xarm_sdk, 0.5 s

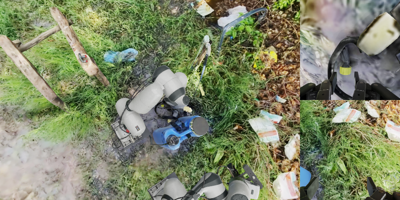R 352 -329 584, 47 1 -88, 0 -100 -1, 89. L 316 319 66, -27 32 -91, 2 -94 -33, 37. Camera -28 3 1780, 15 24 -96, 85 -53 0
right.set_servo_cartesian([351.6, -328.6, 584.2, -179.3, -28.2, 0.0])
right.set_gripper_position(850)
left.set_servo_cartesian([316.1, 319.1, 66.4, -159.9, 14.3, 6.4])
left.set_gripper_position(353)

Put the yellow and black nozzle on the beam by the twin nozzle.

left.set_servo_cartesian([313.5, 326.0, 41.3, -159.8, 14.3, 6.4])
